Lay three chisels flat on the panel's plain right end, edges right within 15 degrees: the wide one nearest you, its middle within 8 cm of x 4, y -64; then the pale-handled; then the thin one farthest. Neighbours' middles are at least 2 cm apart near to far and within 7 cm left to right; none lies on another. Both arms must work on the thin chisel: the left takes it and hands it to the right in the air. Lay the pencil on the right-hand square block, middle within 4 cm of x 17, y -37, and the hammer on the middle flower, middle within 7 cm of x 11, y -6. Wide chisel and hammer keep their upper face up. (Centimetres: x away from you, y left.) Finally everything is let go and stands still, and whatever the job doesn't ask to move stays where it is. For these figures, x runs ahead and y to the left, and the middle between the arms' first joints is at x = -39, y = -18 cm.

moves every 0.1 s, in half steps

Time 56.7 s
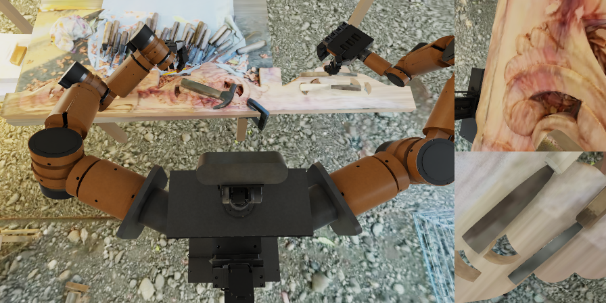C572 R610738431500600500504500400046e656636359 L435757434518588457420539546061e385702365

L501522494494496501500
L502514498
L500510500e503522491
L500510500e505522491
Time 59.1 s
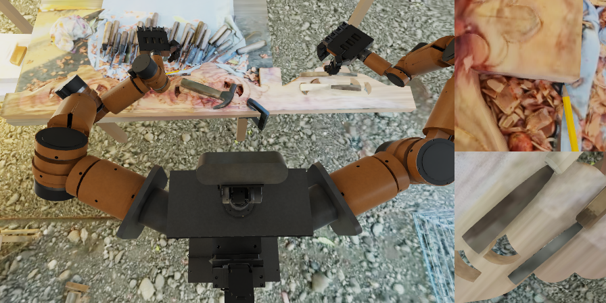C572 R610738431500600500504500400046e656636359 L423752454497600502425496566101e373714359

hold
hold
hold
L503504495500508498460
L509508491500518498460
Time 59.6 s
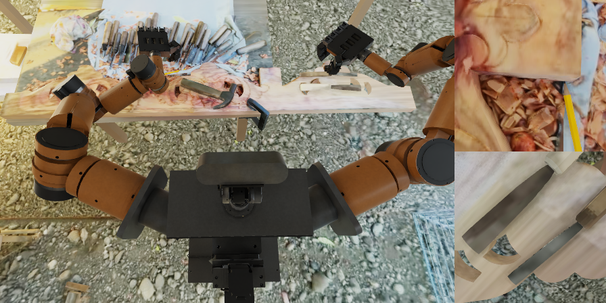C572 R610738431500600500504500400046e656636359 L424752453498600503428497569061e369714358

L515518481498536500461
L522526474498550500461
L524532470498560500500
L527538465496570501500
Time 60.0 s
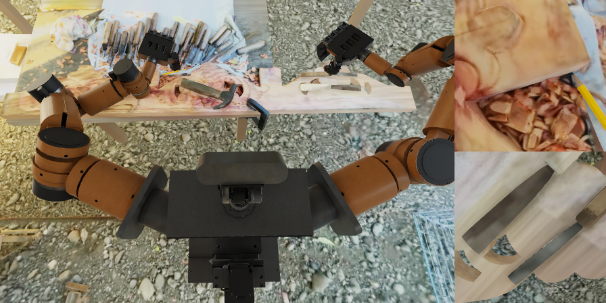C572 R610738431500600500504500400046e656636359 L431758447500600501464499593022e351708356

L512534474498554500500
L507530483498536500500
L503530491498518502500
L496528501
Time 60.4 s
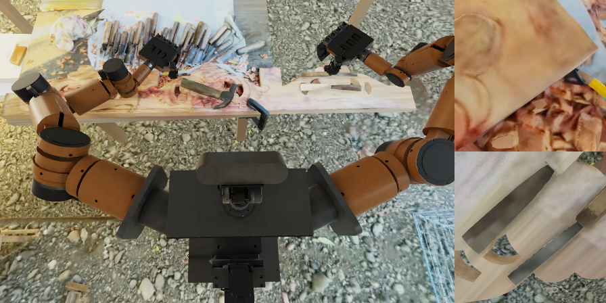C572 R610738431500600500504500400046e656636359 L433765443500600500487500599022e343705353

L502522500
L500518500
L498512502500500498492
L499508504500500500492
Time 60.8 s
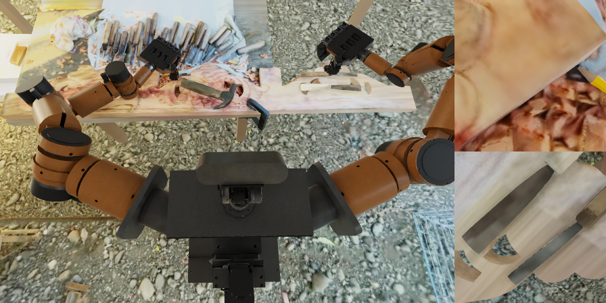C572 R610738431500600500504500400046e656636359 L433768444500600500487500599014e344708352

L494508503
L494506499
L501504504
L509502509502502500500
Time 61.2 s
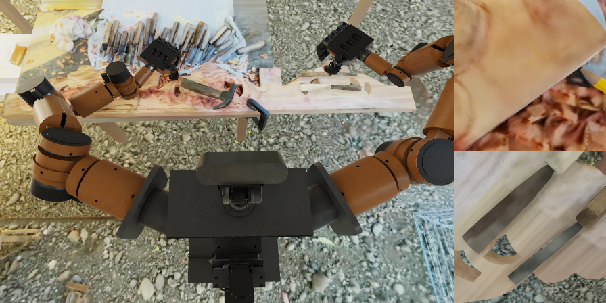C572 R610738431500600500504500400046e656636359 L433769445500600501488499599014e344708352

L508500513506506501500
L503500518509510505500
L494500515507510505500e500496502
L487500510505506505500e494494501
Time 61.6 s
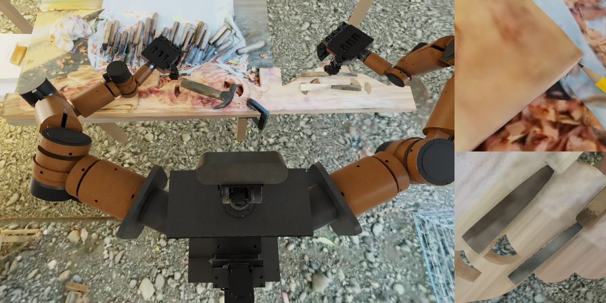C572 R610738431500600500504500400046e656636359 L433769448497600506495494600014e345709352

L483500507505504503500
L482502503
L486496500499500506500
L496488501498500512500
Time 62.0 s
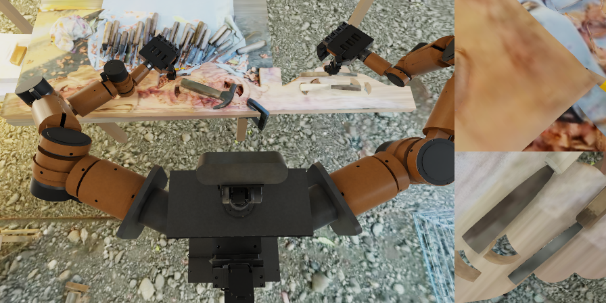C572 R610738431500600500504500400046e656636359 L430769448493600507496493600014e344707352

L500488502501500508500
L502494502
hold
hold
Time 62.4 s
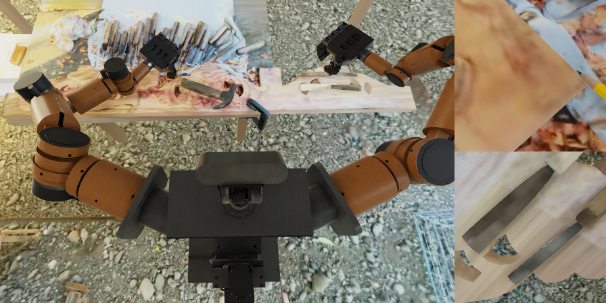C572 R610738431500600500504500400046e656636359 L430768448491599507496492600014e344705354

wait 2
L499498494499504504500
L500494490497508509500
L501490492498510511500
L501488492498510514500
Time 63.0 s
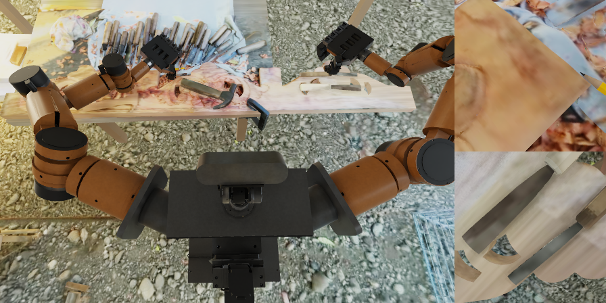C572 R610738431500600500504500400046e656636359 L430767446484599506503494600014e344697356

L497484494499504516500
L498480498501502518500
L493482497501502516500
L487484496498498512500
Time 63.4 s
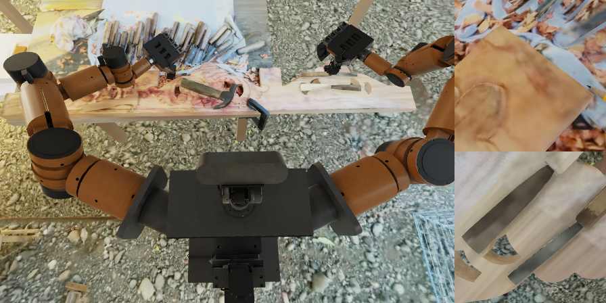C572 R610738431500600500504500400046e656636359 L429764445473596506505495600014e346687360

L479490493499492508500
L474492488501488504500e482506489
L476498488500490502500e480516487
L480504489498494498500
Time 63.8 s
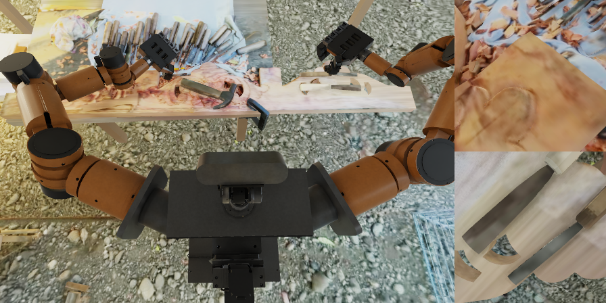C572 R610738431500600500504500400046e656636359 L423763443468595503498496600014e343686359

L489504494
L498504498
hold
Le498512498
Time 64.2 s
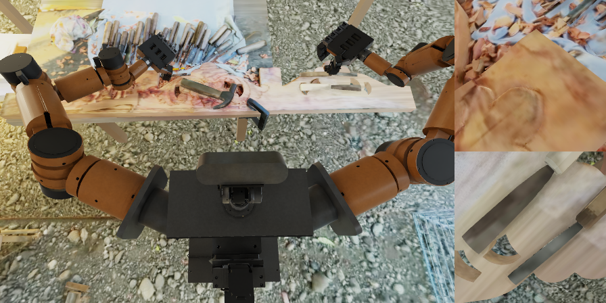C572 R610738431500600500504500400046e656636359 L422763443468595503497496600014e343686358

Le498512498
hold
hold
hold
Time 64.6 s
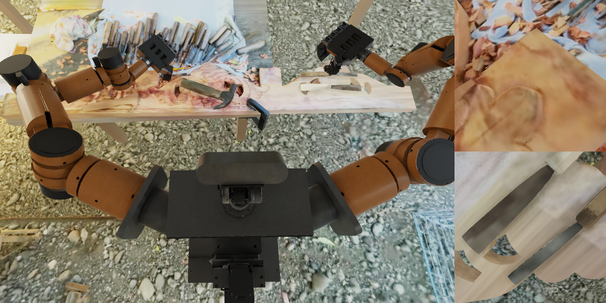C572 R610738431500600500504500400046e656636359 L422763442469595503497496600014e342687358

hold
hold
hold
hold
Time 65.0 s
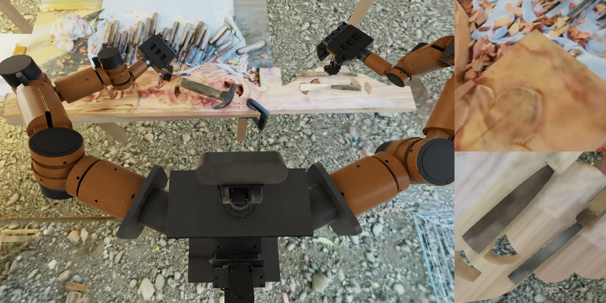C572 R610738431500600500504500400046e656636359 L422763442468595503497496600014e343687358

L506492501498494498512
L510484500495488497512
L524480500490476489522
L535480501484464486519
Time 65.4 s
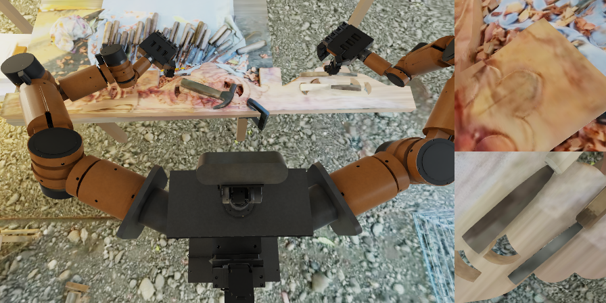C572 R610738431500600500504500400046e656636359 L425761443474596492481503598043e347688360

L541488502481460485505e560538521
L543496501481456481500e568550518
L542504497481456481500
L541498502481460485500
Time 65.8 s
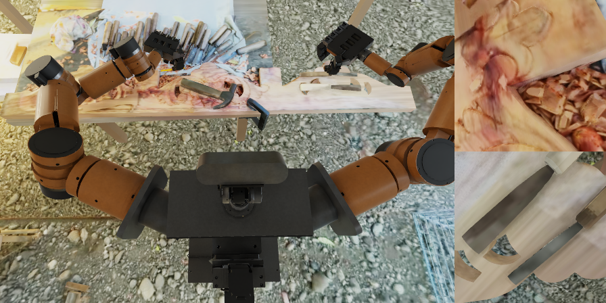C572 R610738431500600500504500400046e656636359 L433760443493596472451522585046e361696364

L526512500488476490500
L516526497497492494500e521536495
L502526500e509536491
L502522498
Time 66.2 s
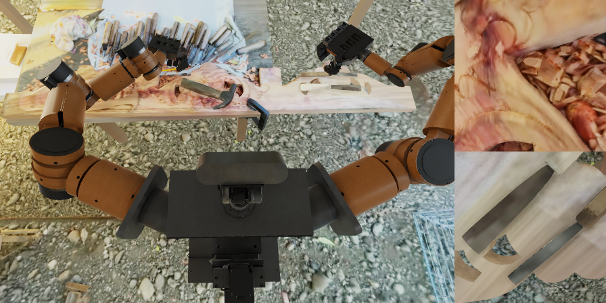C572 R610738431500600500504500400046e656636359 L436763443499595468446526580046e367701364

L501512494
L500504490
L500500486
L499500484
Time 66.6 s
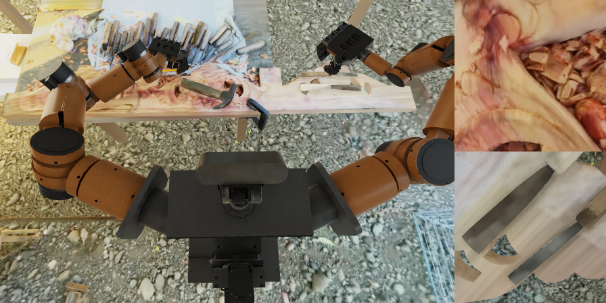C572 R610738431500600500504500400046e656636359 L436765440499595468446526580046e367702364

L500500486
L500500488
L500492498e500508498
L499482508e502504500
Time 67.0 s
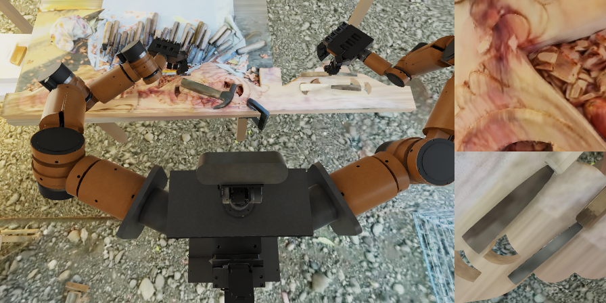C572 R610738431500600500504500400046e656636359 L436763439499595468446526580046e367702364

L498468514502494500500
L495456521506488499500
L492464528514474498500
L489476534522460497500
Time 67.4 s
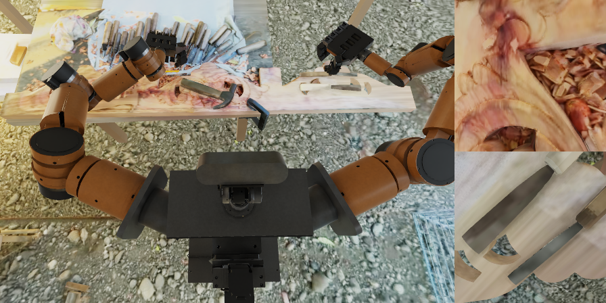C572 R610738431500600500504500400046e656636359 L434756445505597477433521572046e372702364

L493484530521460495525
L492486528520464497525
L497490517514474498507e551526490
L501494508508484499500e535520490
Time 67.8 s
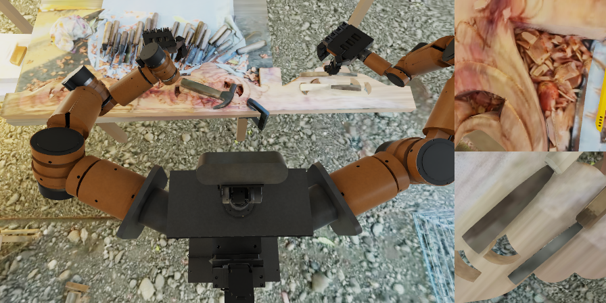C572 R610738431500600500504500400046e656636359 L432752450511599492418514556071e383707363

L499500504504492499500
hold
hold
hold
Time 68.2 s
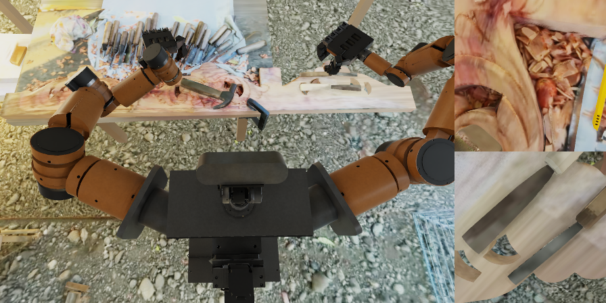C572 R610738431500600500504500400046e656636359 L432752451511599493417513554071e385708363

L490500500500498502540
L480500499501496504540
L455498499504490510526
L433498499508484515514
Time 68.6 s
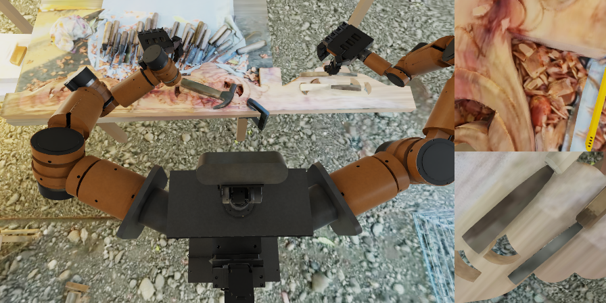C572 R610738431500600500504500400046e656636359 L424752450506600496413507549124e384708362

L415498499509480519500
L402498497509478521500
L418504497509482517500
L435508496506484513500
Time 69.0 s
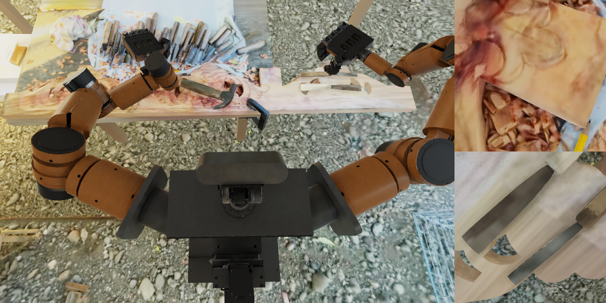C572 R610738431500600500504500400046e656636359 L406752450493600503407492535126e381710361

L461526494503492508500
L485544492
L493538493
L497526494
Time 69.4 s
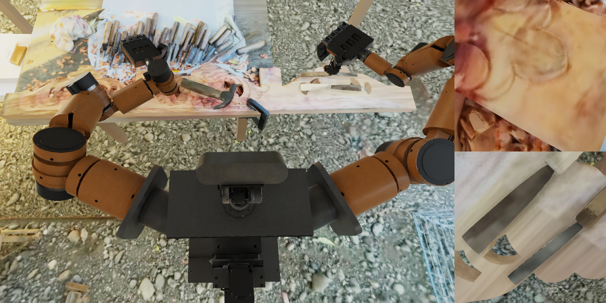C572 R610738431500600500504500400046e656636359 L402759449490599504406490533126e380713360

L499520496
L499516496
L500508498
hold
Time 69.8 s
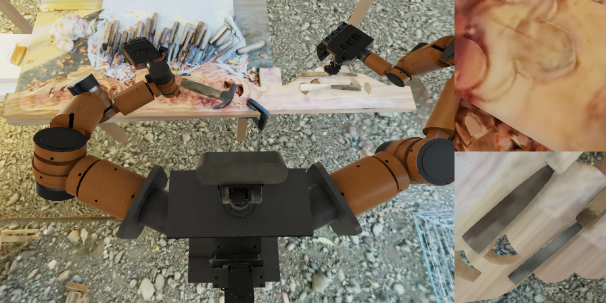C572 R610738431500600500504500400046e656636359 L402762448490599504406490533126e381715359

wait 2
L500502498
L499502494
L499504496
L500506500
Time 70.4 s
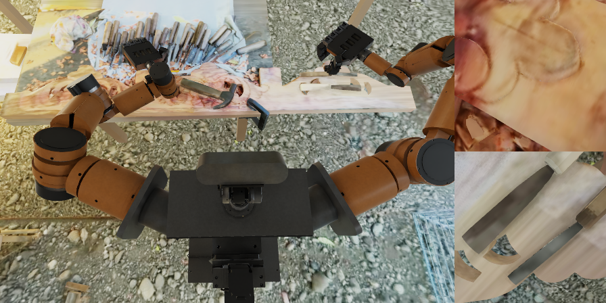C572 R610738431500600500504500400046e656636359 L402762448490599504406490533125e380715359

L500504500
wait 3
L500502500
L500504500
hold
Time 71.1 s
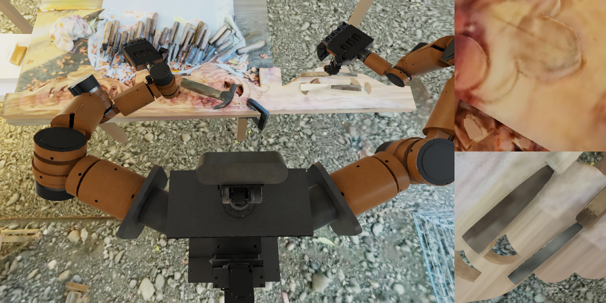C572 R610738431500600500504500400046e656636359 L402763448490599504406490533125e381715358

hold
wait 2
L500502500
L500504500
hold
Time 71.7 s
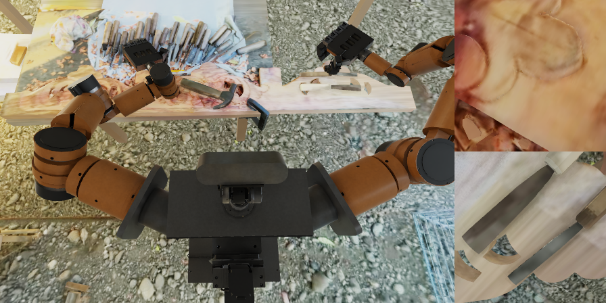C572 R610738431500600500504500400046e656636359 L402764448490599504406490533125e381715358

hold
hold
hold
hold
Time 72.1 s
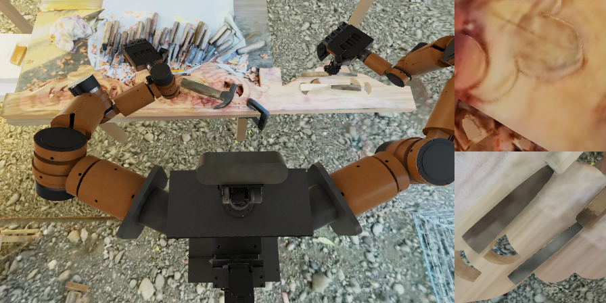C572 R610738431500600500504500400046e656636359 L402764448490599504406490533125e381715358

L500502500
hold
L500502500
hold
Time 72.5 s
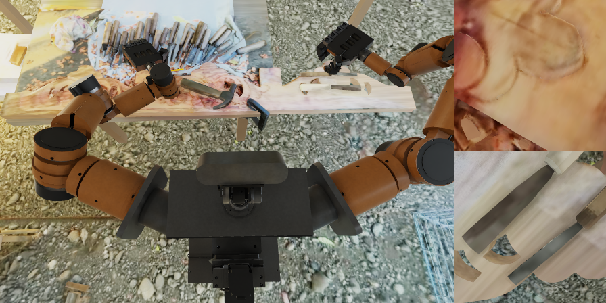C572 R610738431500600500504500400046e656636359 L402764448490599504406490533125e381716358

hold
hold
hold
L500502498500496500500
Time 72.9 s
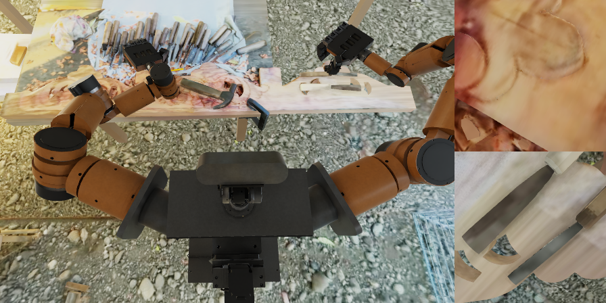C572 R610738431500600500504500400046e656636359 L402764447490599504406490533125e381716358

hold
L500500498500494500500
L497500496500490500500
L499500494500492500500
